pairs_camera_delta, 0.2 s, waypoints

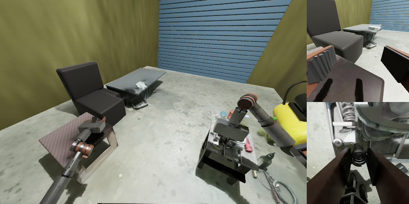R 433 243 651, 0 83 56, 86 28 -42, 23. L -430 134 831, 0 -38 93, 100 1 1, 72. Base. Camera 638, 0 -82 -57

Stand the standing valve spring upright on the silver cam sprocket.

R: position x=-6 y=+6 z=+13 rotation rx=+0.5 ry=+0.2 rz=+0.1 grip=-8 | L: position x=+0 y=+0 z=+0 rotation rx=+0.0 ry=+0.0 rz=+0.0 | base forward=+0 left=+0 turn_left=+0.1
